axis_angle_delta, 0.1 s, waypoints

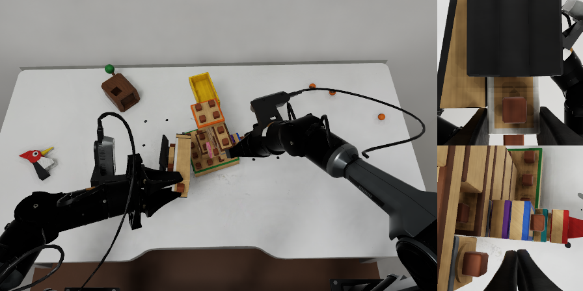R 340 -59 163, 38 38 -84, 41 -89 -22, 0. L 202 89 279, 33 -88 -34, 44 -17 88, 31. Camera -1 4 850, 44 0 -90, -2 -100 -1

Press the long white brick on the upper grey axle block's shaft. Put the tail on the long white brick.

right position: 0.0 0.0 0.0; rotation: 0.44 -0.59 0.67 0.3
left position: 1.1 -0.2 -1.2; rotation: -0.30 0.89 0.34 15.5; gripper: 0.1
